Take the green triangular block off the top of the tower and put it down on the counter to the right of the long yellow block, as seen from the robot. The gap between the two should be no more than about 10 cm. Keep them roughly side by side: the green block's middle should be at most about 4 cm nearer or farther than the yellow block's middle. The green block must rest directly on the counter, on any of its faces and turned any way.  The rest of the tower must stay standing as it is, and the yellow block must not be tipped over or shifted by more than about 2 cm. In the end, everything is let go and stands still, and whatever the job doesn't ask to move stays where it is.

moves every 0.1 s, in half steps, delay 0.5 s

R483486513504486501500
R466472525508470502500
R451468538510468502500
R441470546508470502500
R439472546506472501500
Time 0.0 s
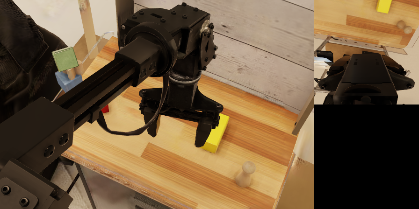C558 R506625316496598480403501525051

R456480531504482501500
R457488529504482501500
R447488537506478501500
R435486545506474501500
R452490532502482502500
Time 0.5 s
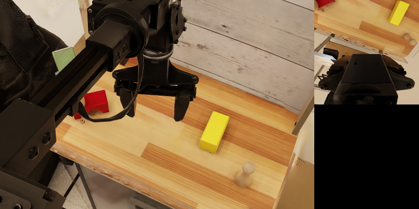C558 R496619324498599485400499506051

R452498532502480502500
R444498539504478501500
R435498543504476501500
R452500530502482500500
R460506524502482502500
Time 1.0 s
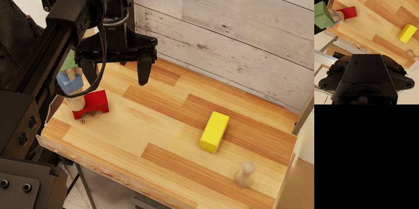C558 R485615333500600492400499491051

R462506524503482503500
R464506525504480501500
R469506520504482501500
R474506517504484501500
R481502510502490500500
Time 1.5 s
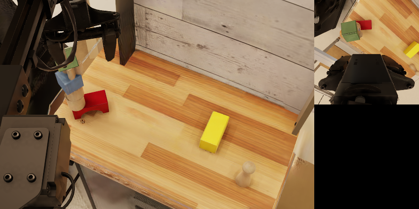C558 R475614340500600494402498478051

R484502509502488500500
R483506511502484500500
R483508513504480501500
R483506513504480501500
R481506510504482501500
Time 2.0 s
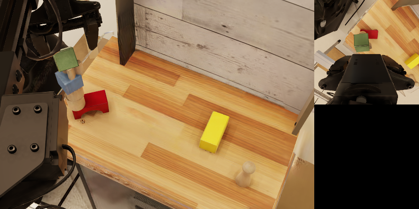C558 R470615345500600498405499470051

R486504507502488500500
R489502502500492500500
R493502503500494500500
R493502503
R494502501500494500500
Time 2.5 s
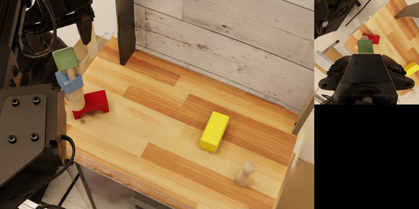C558 R467615347499600501409500459051

R494502501500494500500
R494502501
R494502501
R494502501
R494502501
R496502501
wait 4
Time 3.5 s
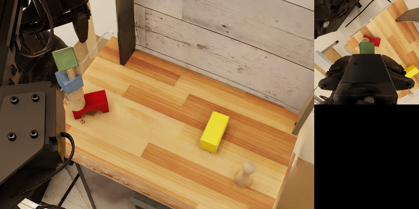C558 R466615347499600501410500457051

R498518500
R498534498
R501538496
R500536492
R499528494
R501520494
R501514494496500501468
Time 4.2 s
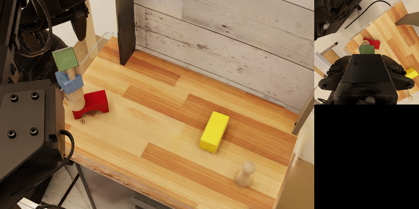C558 R466618349499600504410501456051

R501508494496500501468
R503506495496502499481
R503504495498502500489
R503504495498502500490
R503506495498502500489
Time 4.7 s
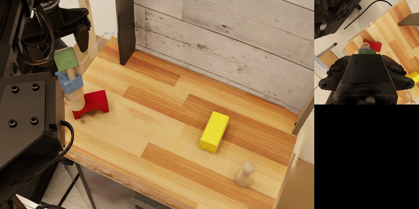C558 R465623349499600503410500456038

R503492495
R503476495
R503458497
R502444498
R502462498
R502484498
R503496497
